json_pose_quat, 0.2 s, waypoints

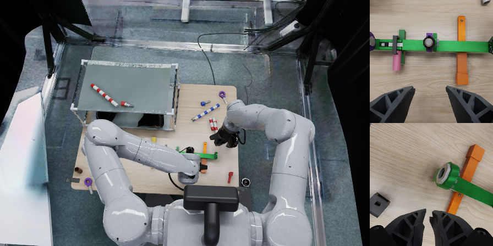R 395 -84 63, -22 23 -95, -32 90 29, 11. L 267 49 111, 27 -2 -96, -2 -100 1, 39. Camera -23 53 1304, 38 2 -92, 5 -100 0
{"right": {"position": [0.395, -0.084, 0.063], "rotation": [0.087, 0.179, -0.971, -0.133], "gripper": 0.011}, "left": {"position": [0.267, 0.049, 0.111], "rotation": [0.007, 0.991, -0.009, 0.136], "gripper": 0.039}}

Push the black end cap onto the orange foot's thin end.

{"right": {"position": [0.398, -0.097, 0.067], "rotation": [0.073, 0.109, -0.986, -0.104], "gripper": 0.024}}
